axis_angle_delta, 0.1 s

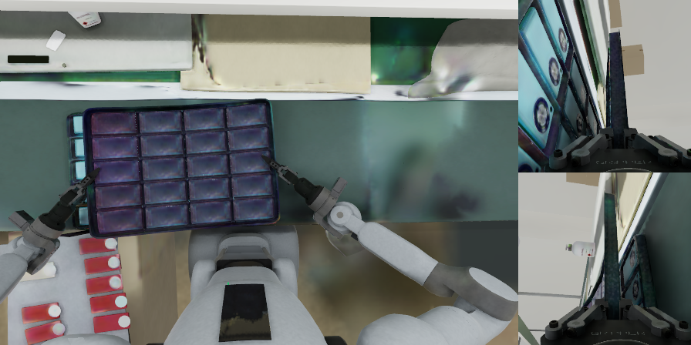R 358 -64 83, 62 77 -13, 0 -17 -99, 11. L 323 420 92, 78 -61 -9, 1 -13 99, 11. Camera 291 0 950, 3 -5 -100, -1 -100 5

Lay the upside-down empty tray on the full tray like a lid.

right position: 0.1 3.9 0.4; rotation: 0.71 -0.50 0.49 0.8; gripper: 0.0
left position: 0.5 3.9 -0.2; rotation: 0.27 -0.13 0.95 3.5; gripper: 0.0
